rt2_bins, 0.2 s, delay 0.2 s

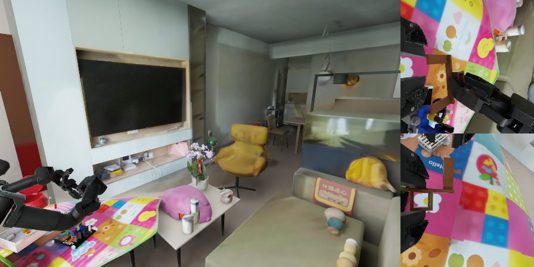R 531 -1 199, 35 38 -86, 27 -92 -29, 34. L 536 108 220, 17 -80 -57, -97 -24 5, 29. Camera -243 -1218 1021, 89 39 -24, 41 -91 0

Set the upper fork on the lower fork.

0 128 128 128 128 128 128 255 131 123 126 128 128 130 163
